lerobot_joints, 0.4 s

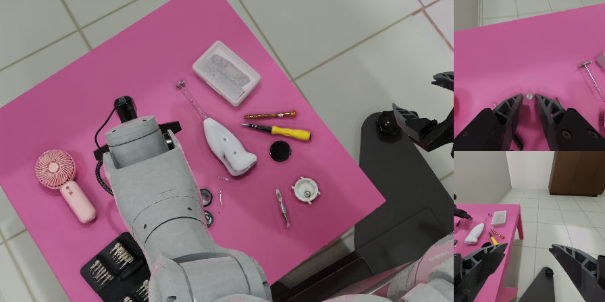R joints -138 -76 86 -108 9 2 -1, 253 -194 170, 80 14 -58, 15 -99 -3, 79. L joints 69 -78 -66 -36 -19 26 -2, 465 222 12, 44 -6 -90, -14 -99 0, 20. Camera 81 246 1133, 24 -13 -96, -48 -88 0
{"right_j1.pos": -138.0, "right_j2.pos": -75.8, "right_j3.pos": 86.0, "right_j4.pos": -107.6, "right_j5.pos": 9.4, "right_j6.pos": 2.0, "right_j7.pos": -1.2, "right_grip.pos": 100, "left_j1.pos": 68.5, "left_j2.pos": -78.4, "left_j3.pos": -66.1, "left_j4.pos": -35.6, "left_j5.pos": -19.3, "left_j6.pos": 26.3, "left_j7.pos": -2.3, "left_grip.pos": 26}

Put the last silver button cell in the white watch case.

{"right_j1.pos": -138.0, "right_j2.pos": -75.8, "right_j3.pos": 86.0, "right_j4.pos": -107.6, "right_j5.pos": 9.4, "right_j6.pos": 2.0, "right_j7.pos": -1.2, "right_grip.pos": 100, "left_j1.pos": 68.5, "left_j2.pos": -78.4, "left_j3.pos": -66.1, "left_j4.pos": -35.6, "left_j5.pos": -19.3, "left_j6.pos": 26.3, "left_j7.pos": -2.3, "left_grip.pos": 7}
